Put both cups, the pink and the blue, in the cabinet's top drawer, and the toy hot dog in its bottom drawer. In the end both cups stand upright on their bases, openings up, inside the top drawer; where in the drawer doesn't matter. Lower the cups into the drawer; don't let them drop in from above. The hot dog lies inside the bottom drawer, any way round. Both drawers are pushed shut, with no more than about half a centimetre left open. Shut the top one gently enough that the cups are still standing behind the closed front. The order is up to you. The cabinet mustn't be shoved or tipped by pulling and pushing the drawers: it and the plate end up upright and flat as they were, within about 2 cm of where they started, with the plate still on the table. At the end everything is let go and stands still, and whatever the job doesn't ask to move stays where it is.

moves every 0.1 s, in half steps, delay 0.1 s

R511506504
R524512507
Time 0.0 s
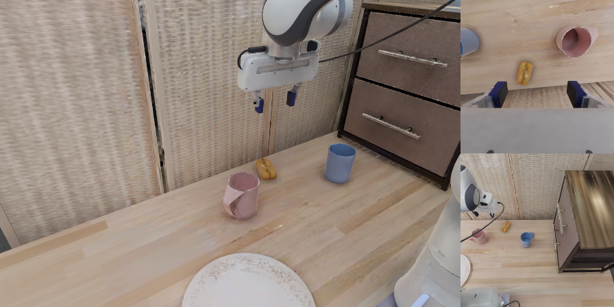C531 R525575426498600504589500546081e593472338

R546526516
R570538524
R577540528500500500500
R585544530
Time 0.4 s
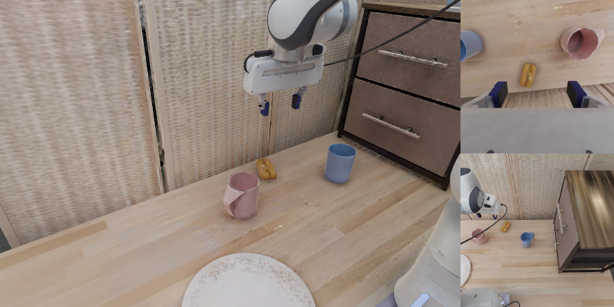C531 R530578427498600503589500545081e594472339

R585544530499498497500
R587546529
R589548530501496498463
R591548532501498498463
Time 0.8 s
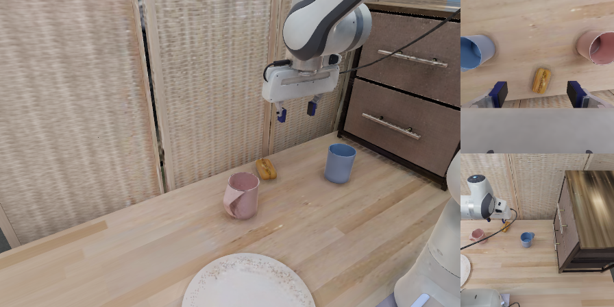C531 R542584431499600501590500544074e594472341

R591548532501498498476
R591548532501498498495
R589548530
R586546528
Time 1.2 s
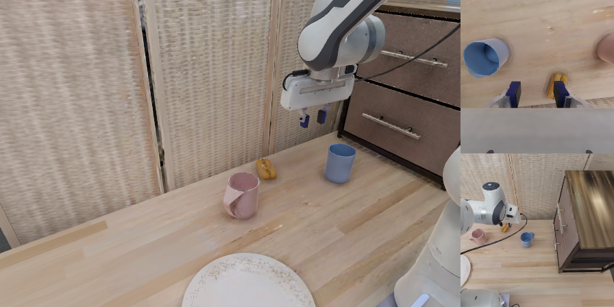C531 R554591436499600501590500544044e594472344

R564536522
R556530520499496497500
R548526517
R546522516
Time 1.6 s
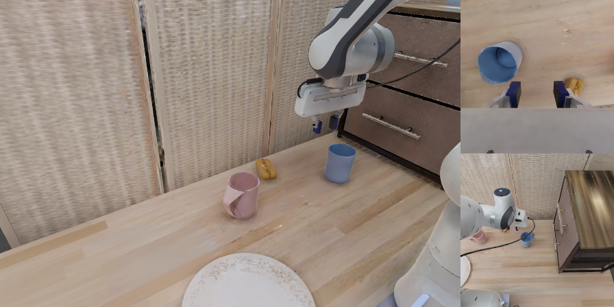C531 R564597439500600500590500544044e593473348

R544520517
R539516517
R533514515
R525510513
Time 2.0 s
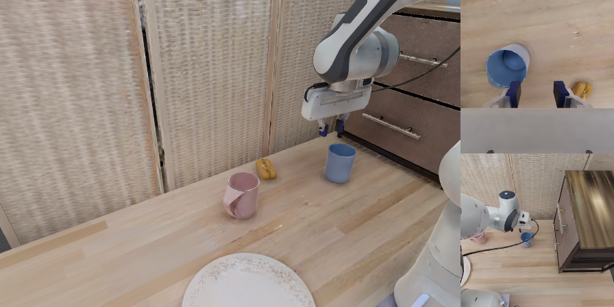C531 R569600440500600500590500544044e593473351

R523508512
R522508511
R523508512
R525508513
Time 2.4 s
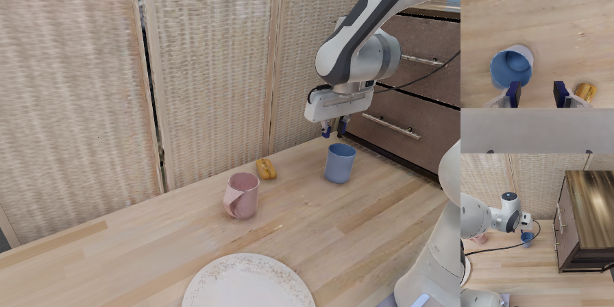C531 R571601441501600500590500544044e593473352

R522506511
R517504510
R511502509
R509500508
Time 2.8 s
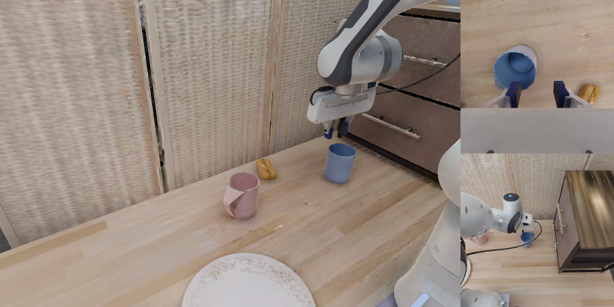C531 R572602441501600500590499545044e593474353

R509500508
R509498508
R509498508
R509498508
R509498508
R509498508
R508500507
R504500505
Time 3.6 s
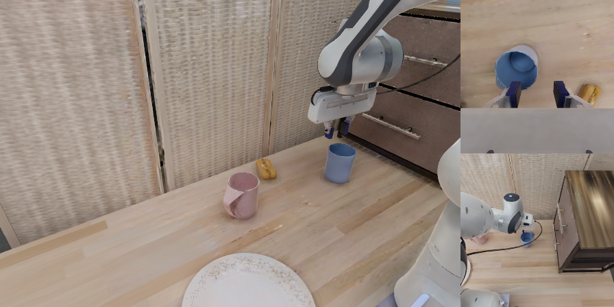C531 R573602442501600500589499545044e593474353

hold
hold
hold
R499516502
R499532502
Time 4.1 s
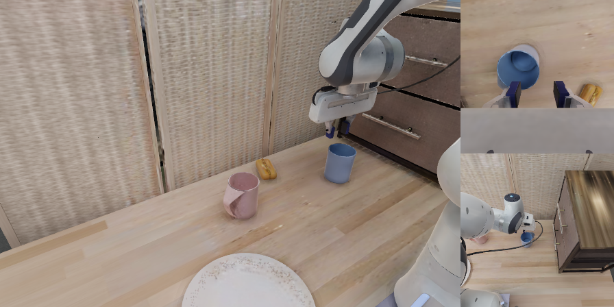C531 R574602442501600501589499545044e592474354

R499558502
R498574499
R498578496
R496566495
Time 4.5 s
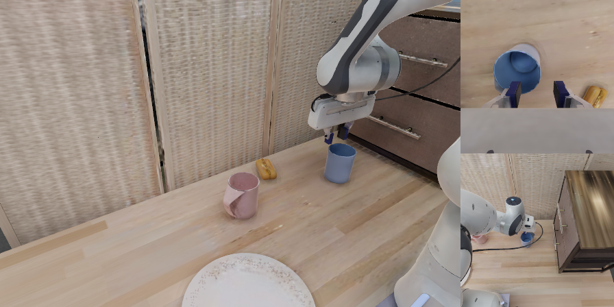C531 R574609443500600501589499545044e590475358

R494556494
R491544495
R490534497
R490528497
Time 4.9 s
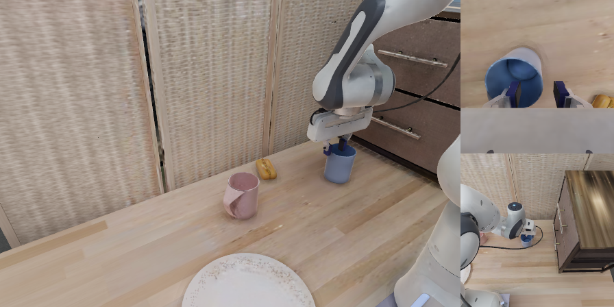C531 R575617443501600500589499545044e586478365

R490524497
R491520499
R491520499
R493520500
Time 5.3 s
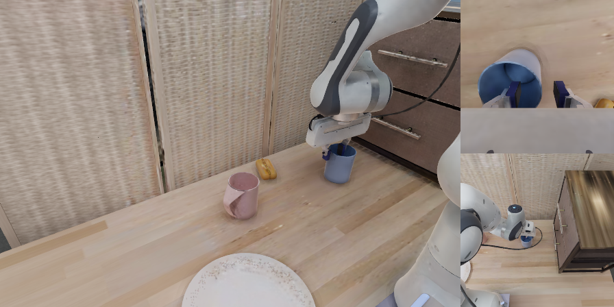C531 R574621442501600501589499545044e585479368

R493518500
R493512500
R493506500
R493502500
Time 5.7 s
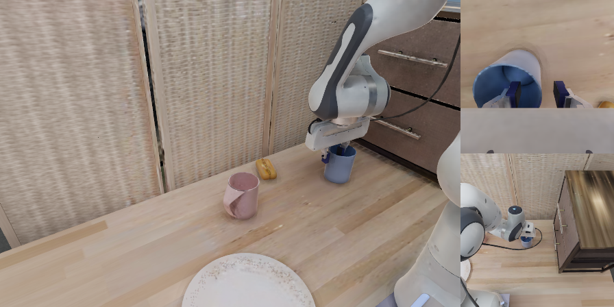C531 R574623442501600500589499545044e584480370

R494500499
R494500499
R494500499
R496500500
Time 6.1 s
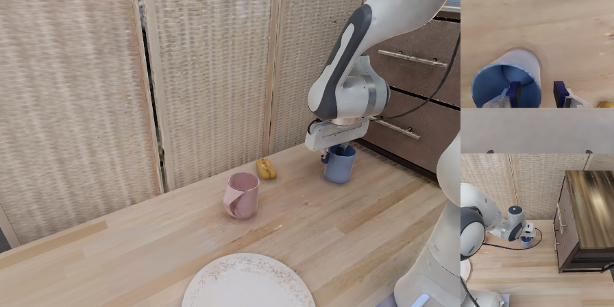C531 R574623442501600500589499545044e583481371

R497500498
R497500498
R497500498
R497500498
R497500498
R497500498
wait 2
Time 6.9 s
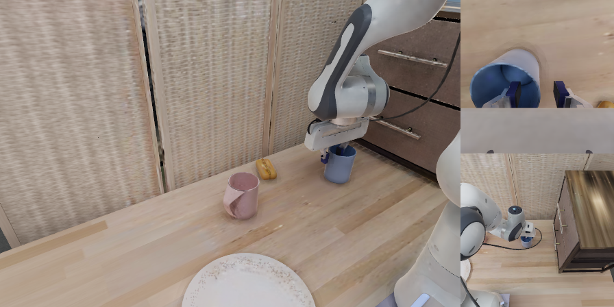C531 R574623442501600500589499545044e584481371

hold
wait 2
R500500500500502500495
R500500500500500500495
R500500500500500500490
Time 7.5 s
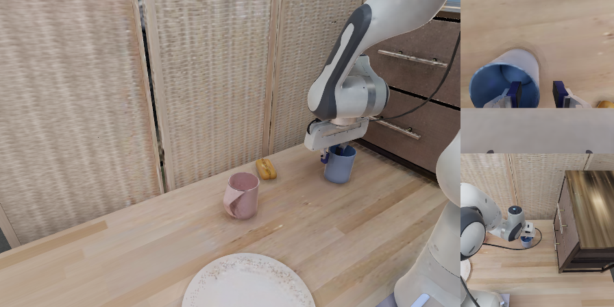C531 R574623442500600500589499545041e584481371

R500500500500500500490
R500500500500500500490
R500500500500500500490
R500500500500500500490
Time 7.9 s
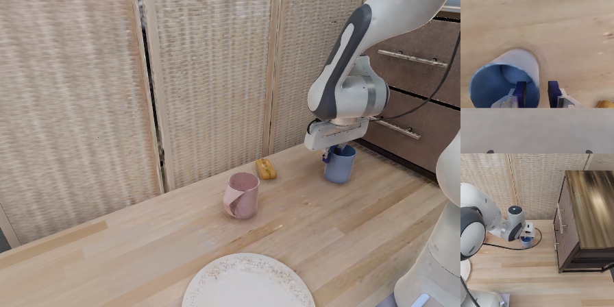C531 R574623442500600500589499545027e584481371

R500500500500500500490
R500500500500500500490
R500500500500500500491
R500500500500500500493
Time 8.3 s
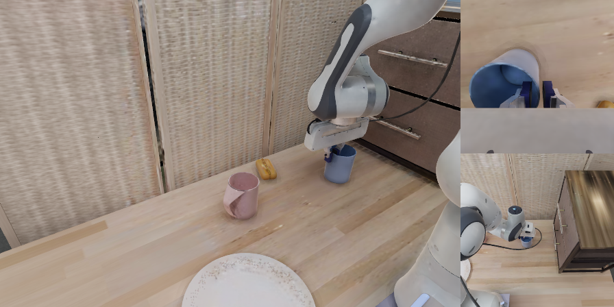C531 R574623442500600500589499545012e584481371

R500500500500500500495
R500500500500500500495
R500500500500500500495
hold
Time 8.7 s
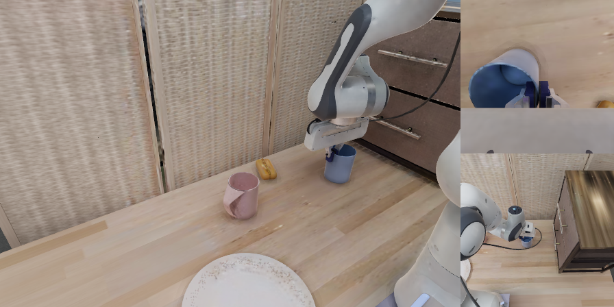C531 R573623442500600501589499545005e584480370

hold
R500486500500500500505
R500474500
R482456491
R464440483
R437446469
R416456456
R410472448
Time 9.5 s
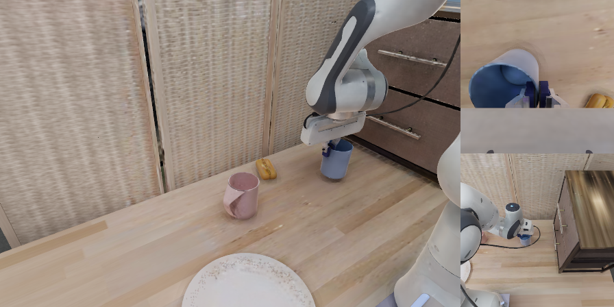C531 R569618442500600502589500546005e584479367

R436484455
R449494457
R461498465498504496500
R461500467498504496500
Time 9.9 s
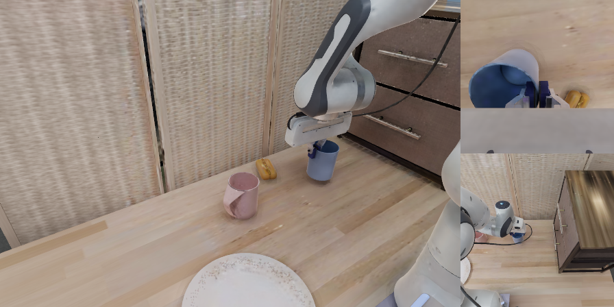C531 R558618437499600501589500546005e583478364

R464500471
R474508477
R486514485
R493518489
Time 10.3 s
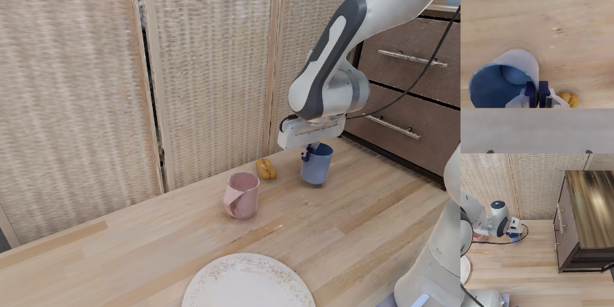C531 R553618435499600500589501546005e581478364

R495522492
R494522494
R494520494
R493520496
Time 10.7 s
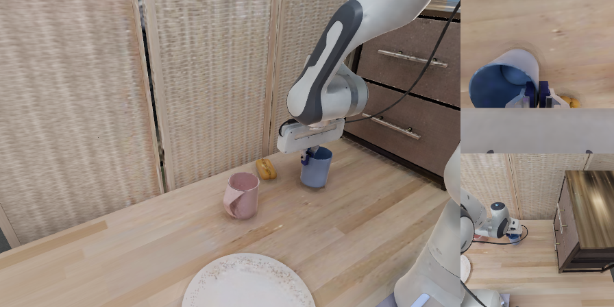C531 R553621434500600500589500546005e580479365

R493514496
R493508496
R492504498
R494500499
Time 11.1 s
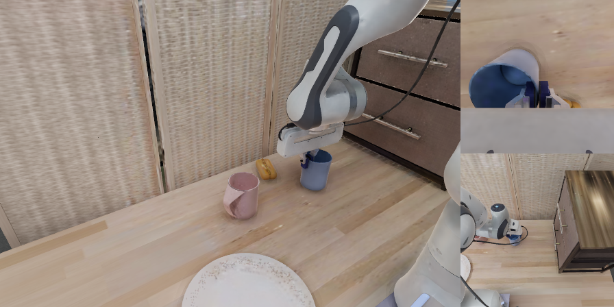C531 R553623433500600500588500547005e579480367

R494500499
R494500499
R494500499
R494500499
R494500499
R494500499
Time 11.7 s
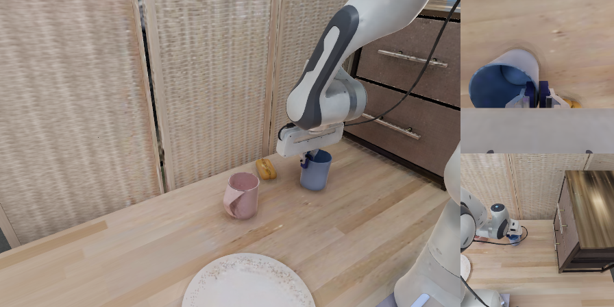C531 R553623433500600500589500545005e579480367

R496500500
hold
hold
R503500502
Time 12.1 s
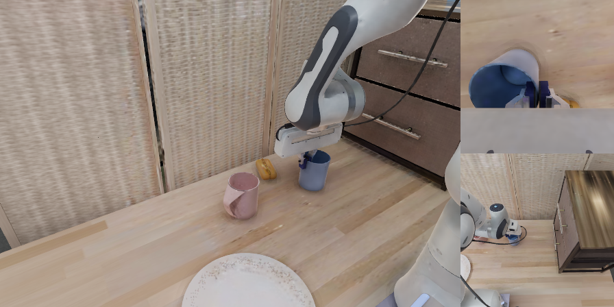C531 R552623433500600500589500545005e578480367

R505500503
R503500502
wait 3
R502500501500498500532
R502500501500498500532
R502500501500498500521
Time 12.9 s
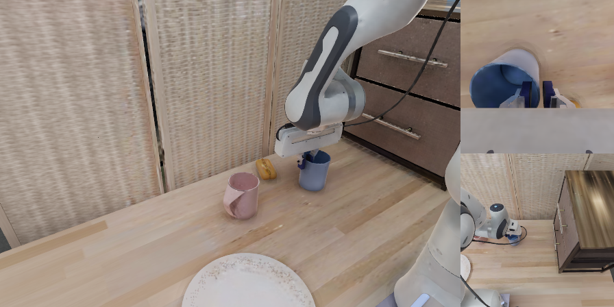C531 R552623433500600500590500544023e578480367

hold
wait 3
R502486501
R502470501
R504430500501498498500
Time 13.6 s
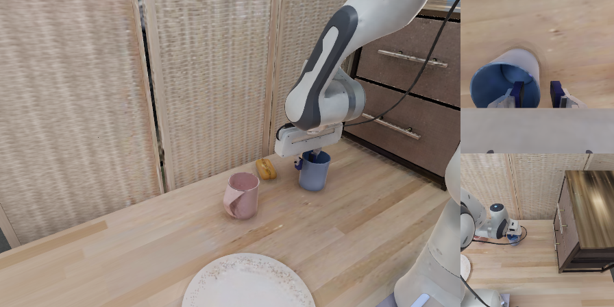C531 R552623434500600501590499544035e579479366

R505394496500498496500
R515366498506500487508
R524354498512502477508
R535358500518502466505
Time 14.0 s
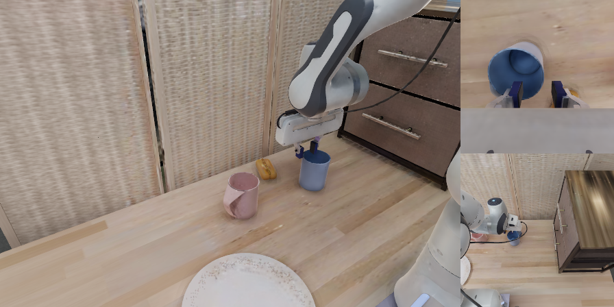C531 R552612436504600503588495547041e583476360

R544366501522502460500
R551376505524502456500
R553384509526502453500
R562392514529502452500
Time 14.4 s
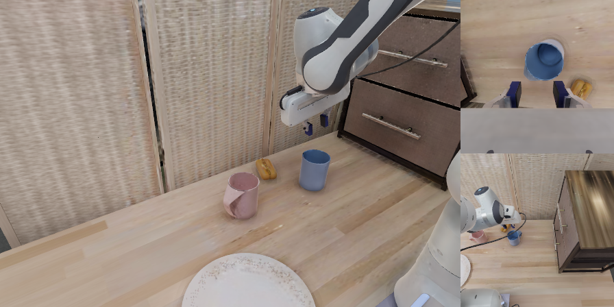C531 R558594438523596513584473547043e592473347

R569400521529502452500
R582408526529502452500
R594416531529502452500
R598426531528502454500
